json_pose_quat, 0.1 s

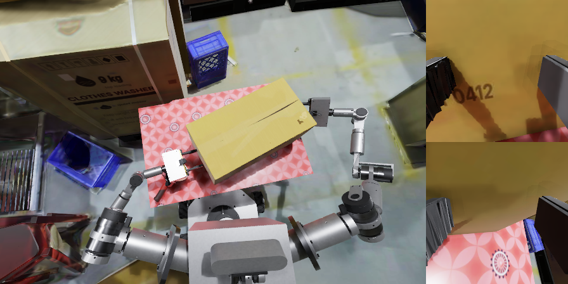R 532 -399 142, 28 87 -40, 75 7 66, 72. L 312 130 136, 27 -95 -15, -96 -26 -5, 72. Camera 103 65 1116, 28 -2 -96, -7 -100 0
{"right": {"position": [0.532, -0.399, 0.142], "rotation": [0.123, -0.427, -0.721, -0.532], "gripper": 0.072}, "left": {"position": [0.312, 0.130, 0.136], "rotation": [0.382, 0.593, -0.473, 0.528], "gripper": 0.072}}

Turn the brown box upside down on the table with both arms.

{"right": {"position": [0.519, -0.401, 0.140], "rotation": [0.131, -0.427, -0.715, -0.537]}, "left": {"position": [0.320, 0.135, 0.136], "rotation": [0.383, 0.591, -0.486, 0.518]}}
